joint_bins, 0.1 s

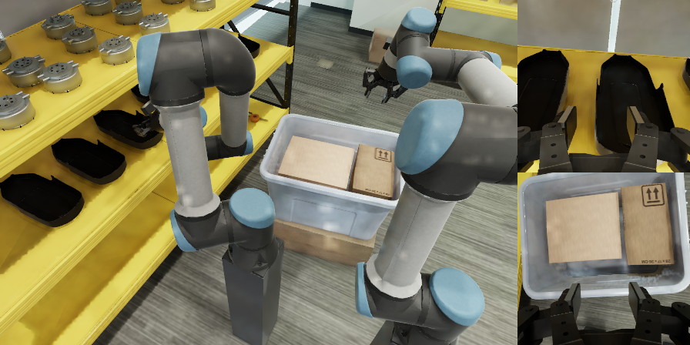R joints -162 -83 96 -118 -83 12, 515 87 292, 21 20 -96, 14 -98 -17, 45. L joints -139 -73 143 -214 -51 -30, 168 775 167, 6 88 -46, 100 -3 7, 45. Camera -500 -37 952, 60 32 -73, 47 -88 0

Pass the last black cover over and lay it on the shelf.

128 128 128 128 128 128 135 128 128 128 128 127 128 136
